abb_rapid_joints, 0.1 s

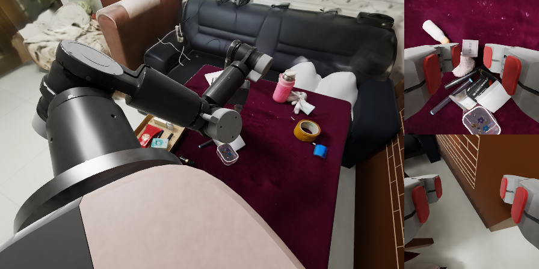R joints -108 91 -112 111 -28 -49 -154, 538 -417 40, 75 -1 -66, -1 -100 1, 106. L joints -137 -107 65 -69 39 94 -30, 494 561 79, 19 20 -96, 72 -70 -1, 47. Torso joints 118. Base. Head 58 52. Camera 42 66 776, 33 52 -79, 85 -53 0
T_ROB_R: MoveAbsJ [-108.4,91.0,-111.6,110.8,-28.1,-49.1,-154.3], vmax, fine, tool0;
T_ROB_R: g_MoveTo 106.0;
T_ROB_L: MoveAbsJ [-136.7,-107.1,65.1,-69.2,38.8,93.7,-29.8], vmax, fine, tool0;
T_ROB_L: g_MoveTo 46.8;
Set_torso [118.2];
Set_base [0.0,0.0,0.0];
Set_head [58.0,51.9];

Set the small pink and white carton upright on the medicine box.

T_ROB_L: g_MoveTo 47.6;
Set_head [57.9,51.9];
